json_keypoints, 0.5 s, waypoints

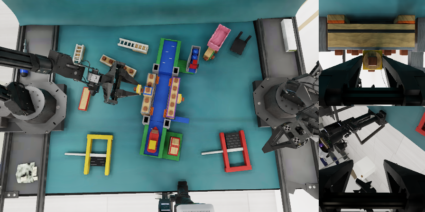R -167 -284 261, -43 68 -60, 6 -64 -77, 48. L 53 93 84, -15 -86 -50, 98 -18 0, 30. Camera -164 7 800, 21 0 -98, -2 -100 0
{"right": {"points": [-115.1, -365.5, 332.6, -168.6, -262.3, 287.2, -164.6, -306.1, 234.7]}, "left": {"points": [71.1, 195.4, 143.1, 77.5, 88.3, 83.7, 28.2, 97.1, 83.7]}}

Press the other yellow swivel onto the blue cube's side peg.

{"right": {"points": [-115.1, -365.5, 332.7, -168.5, -262.1, 287.4, -164.6, -306.1, 234.6]}, "left": {"points": [69.8, 192.5, 143.8, 69.0, 86.5, 84.8, 33.6, 92.9, 84.7]}}
